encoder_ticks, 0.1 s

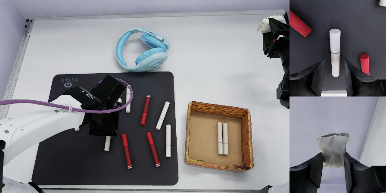R joints -15 99 49 47 -10 90, 502 -363 216, 100 -7 -7, -7 1 -100, 37. L joints -36 95 56 -41 -6 -33, 231 141 23, 20 0 -98, -4 -100 0, 34. Camera 10 -17 737, 44 5 -89, 2 -100 -4
1880,3179,2608,2577,1931,3070,37,1641,3127,2686,1577,1975,1677,34

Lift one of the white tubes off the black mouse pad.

1880,3179,2608,2577,1931,3070,0,1644,3132,2685,1578,1982,1682,34
